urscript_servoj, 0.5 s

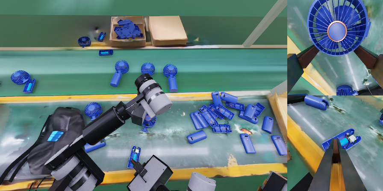R joints 138 -114 -150 -80 13 81 29, 355 191 36, 49 49 -72, 71 -71 0, 0. L joints -137 -100 145 -75 -34 109 51, 556 149 42, 0 0 -100, -93 37 0, 71. Camera 322 163 659, 50 -3 -87, -3 -100 2
servoj([2.4128, -1.9941, -2.6233, -1.3955, 0.2340, 1.4177, 0.5011]) # right
rq_move(255) # right
servoj([-2.3962, -1.7436, 2.5275, -1.3095, -0.5995, 1.9091, 0.8930]) # left
rq_move(10) # left

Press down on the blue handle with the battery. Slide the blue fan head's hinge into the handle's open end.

servoj([2.3879, -1.9985, -2.6022, -1.3952, 0.2111, 1.4157, 0.4726]) # right
servoj([-2.4022, -1.7443, 2.5233, -1.3164, -0.6042, 1.9195, 0.8894]) # left
rq_move(20) # left
